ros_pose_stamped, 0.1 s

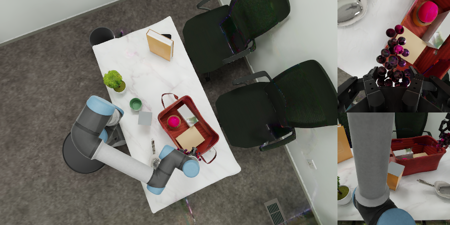R 447 -350 248, 13 4 -99, 70 70 12, 63. Camera 383 -184 1508, 5 10 -99, 90 -43 0
pose: {position: {x: 0.4470, y: -0.3496, z: 0.2479}, orientation: {x: 0.384, y: 0.921, z: 0.043, w: 0.051}}
gripper: {position: 0.0628}

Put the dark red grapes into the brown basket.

pose: {position: {x: 0.4542, y: -0.3417, z: 0.2610}, orientation: {x: 0.389, y: 0.919, z: 0.042, w: 0.054}}
gripper: {position: 0.0229}
